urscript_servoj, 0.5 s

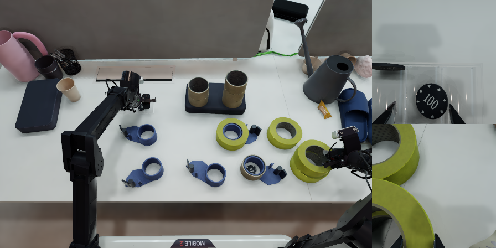R joints -46 93 61 -34 -37 -53, 324 -488 93, 63 19 -75, 27 -96 -2, 26. L joints -10 134 115 -39 -6 -9, 578 218 51, 51 1 -86, 1 -100 0, 48. Camera -8 -1 849, 51 2 -86, 0 -100 -2
servoj([-0.7960, 1.6152, 1.0620, -0.5923, -0.6540, -0.9206]) # right
rq_move(180) # right
servoj([-0.1800, 2.3380, 2.0136, -0.6748, -0.1002, -0.1529]) # left
rq_move(116) # left

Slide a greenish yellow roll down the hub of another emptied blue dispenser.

servoj([-0.6014, 1.4300, 1.0078, -0.6341, -0.5817, -0.7746]) # right
rq_move(224) # right
servoj([-0.0448, 1.8814, 1.5010, -0.5495, -0.1287, -0.1782]) # left
rq_move(113) # left
